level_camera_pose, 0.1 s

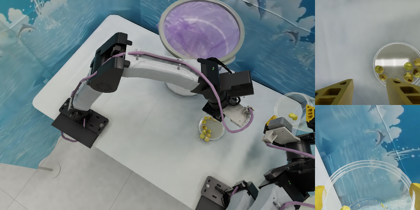R 397 533 202, 13 4 99, 43 -90 -2, 93. L 242 639 252, 46 89 -4, -60 28 -75, 36. Camera 758, 1 92 40, 100 -1 0
R599633301513504599543410498093 L560660313546589496440528425036

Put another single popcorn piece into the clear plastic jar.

R599633301513504599543410498086 L556669313537593499435525428037
